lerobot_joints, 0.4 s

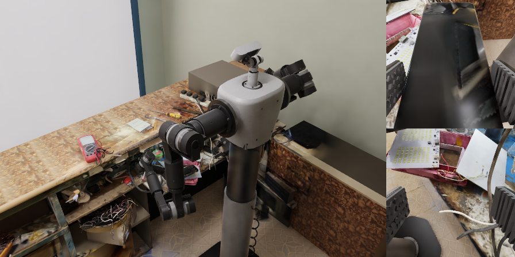R joints -41 62 -21 -105 -17 35 76, 333 -124 120, 43 67 -61, 85 -53 2, 66. L joints -81 -87 109 -106 -54 83 76, 334 163 108, -9 -81 -57, -99 10 1, 67. Camera -866 1068 1458, 63 -53 -56, -64 -77 0
{"right_j1.pos": -41.2, "right_j2.pos": 61.8, "right_j3.pos": -20.9, "right_j4.pos": -105.3, "right_j5.pos": -17.5, "right_j6.pos": 35.5, "right_j7.pos": 75.8, "right_grip.pos": 83, "left_j1.pos": -80.9, "left_j2.pos": -86.5, "left_j3.pos": 109.0, "left_j4.pos": -106.2, "left_j5.pos": -53.7, "left_j6.pos": 83.2, "left_j7.pos": 76.4, "left_grip.pos": 84}

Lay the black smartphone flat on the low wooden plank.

{"right_j1.pos": -53.2, "right_j2.pos": 59.5, "right_j3.pos": -10.2, "right_j4.pos": -104.7, "right_j5.pos": -22.0, "right_j6.pos": 53.5, "right_j7.pos": 84.9, "right_grip.pos": 81, "left_j1.pos": -78.3, "left_j2.pos": -78.6, "left_j3.pos": 95.6, "left_j4.pos": -104.9, "left_j5.pos": -65.2, "left_j6.pos": 83.4, "left_j7.pos": 83.3, "left_grip.pos": 33}
